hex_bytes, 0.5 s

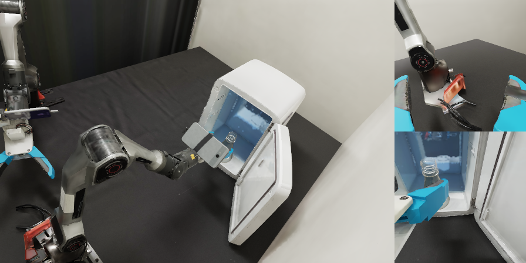R 281 706 684, 67 26 69, 72 1 -70, 82. L -302 711 402, 36 17 -92, -93 12 -35, 133. Camera 851, 18 69 70, 97 -26 0

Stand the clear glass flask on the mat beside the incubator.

7E68298457F17C57EE6247EB8BB8287A07D9818000
